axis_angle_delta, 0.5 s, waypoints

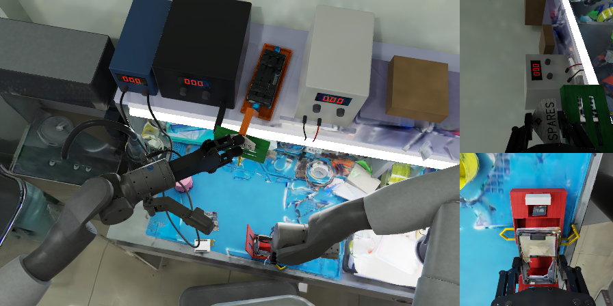R 269 -86 94, 6 6 -100, -98 17 -5, 52. L 419 3 456, 35 -93 -10, -14 5 -99, 36. Camera 127 42 1163, 37 -3 -93, -8 -100 0

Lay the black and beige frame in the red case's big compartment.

right position: 0.3 0.0 -2.1; rotation: 0.10 -0.87 -0.48 2.9; gripper: 6.5
left position: -1.3 2.2 -0.3; rotation: 0.67 0.09 -0.74 2.8; gripper: 5.4
